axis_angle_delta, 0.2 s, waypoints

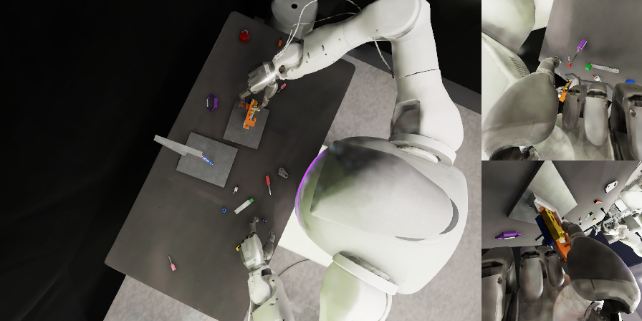R 443 -195 109, -3 51 -86, -99 -13 -4, 45, tips -57 -59 202, -54 -112 201, -29 -70 100, -9 -76 95, 8 -85 85. L 201 208 85, -9 -63 -77, 99 -12 -3, 51, tips -51 67 197, -50 129 197, -23 78 97, -4 79 90, 17 85 83. Camera 347 107 1089, 4 -9 -100, -90 -44 0

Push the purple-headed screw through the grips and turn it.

right rotation: 0.42 -0.69 0.59 0.1; gripper: 4.7; thumb: 0.0 0.0 0.0; index: 0.0 0.0 0.0
left position: -0.1 0.1 -0.4; rotation: 0.46 0.21 0.86 0.2; gripper: 5.0; middle: 0.0 0.0 0.0
